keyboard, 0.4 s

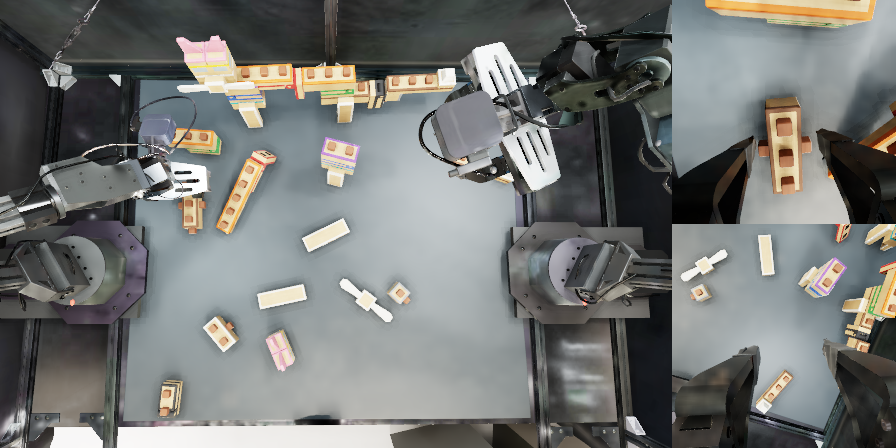R 150 477 145, -39 92 -7, -39 -9 92, 48. L -284 793 159, 0 98 18, 100 -1 5, 48. Camera 850, 2 99 11, 100 -2 0

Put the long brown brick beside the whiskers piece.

L> f3 w1 z2
